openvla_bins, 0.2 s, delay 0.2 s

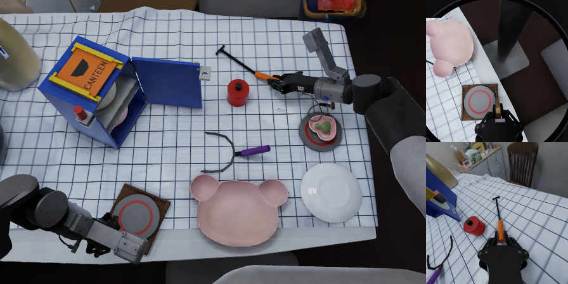R 168 -170 953, -68 -23 70, 70 -48 52, 17. L -214 217 768, 24 45 86, -38 86 -34, 12. Camera 856, 0 -37 -93

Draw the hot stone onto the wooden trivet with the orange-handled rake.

129 129 129 125 128 128 117 128 128 128 128 128 128 106
